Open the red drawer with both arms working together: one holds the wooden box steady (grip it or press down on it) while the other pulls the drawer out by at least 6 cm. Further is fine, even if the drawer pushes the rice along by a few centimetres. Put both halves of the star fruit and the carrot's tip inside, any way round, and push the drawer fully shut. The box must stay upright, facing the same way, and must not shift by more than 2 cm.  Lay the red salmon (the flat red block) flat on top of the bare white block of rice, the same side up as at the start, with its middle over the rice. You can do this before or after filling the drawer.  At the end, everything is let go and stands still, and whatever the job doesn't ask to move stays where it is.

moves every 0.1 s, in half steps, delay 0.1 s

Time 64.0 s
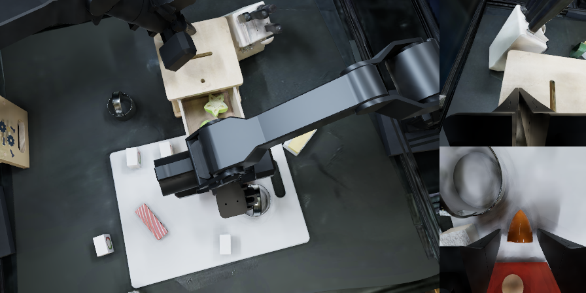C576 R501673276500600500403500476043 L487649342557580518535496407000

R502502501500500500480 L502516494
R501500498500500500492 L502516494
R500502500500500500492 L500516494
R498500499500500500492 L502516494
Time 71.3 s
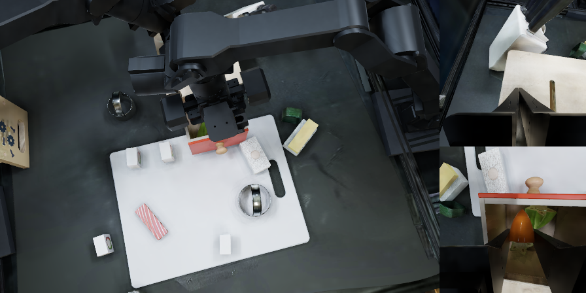C576 R501659304515599497404513474025 L487649342557580518535496407000

R502510499 L502516494
R502510501 L500518494
R500508500 L502516494
R500510500 L502518494
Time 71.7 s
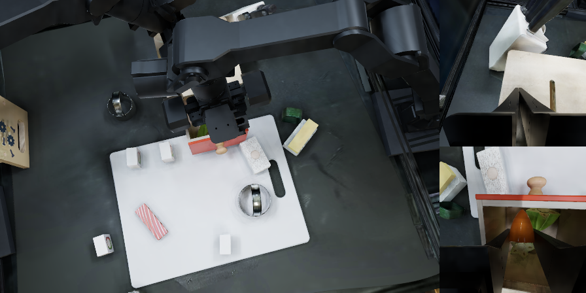C576 R501661304515599497404514474025 L487649342557580518535496407000

R500508500 L502516494
R502510499 L502516494
R502510501 L502516492
R500508500 L502516494
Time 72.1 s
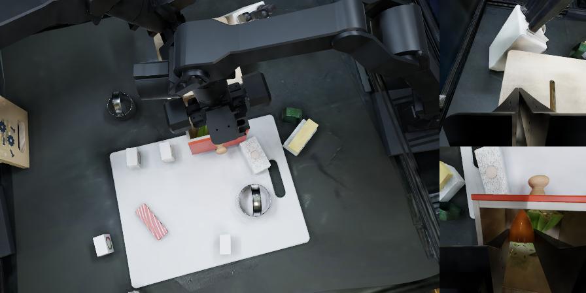C576 R502663304515599497404514474025 L487649342557580518535496407000

R501508498 L502516494
R502510501 L502516492
R502510501 L502516494
R500508500 L502518494
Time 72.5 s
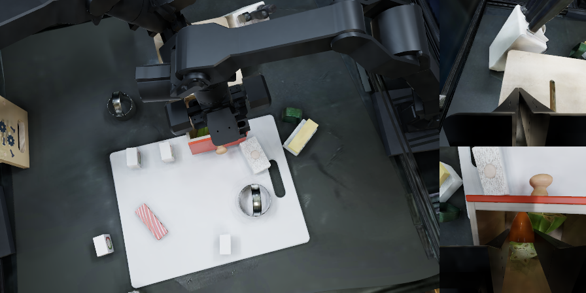C576 R502665304515599497404514474025 L487649342557580518535496407000

L502516492
L502514494
L500518494
L502516494
L502518494
L502516494
L500516494
L502518492
L502516492
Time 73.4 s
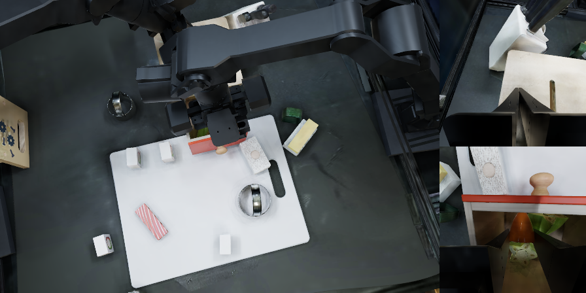C576 R502665304515599497404513474025 L487649342557580518535496407000

L502516494
R500500500500500500514 L501516496
R501500498498500499510 L500516494
R500500500500500500505 L500516494
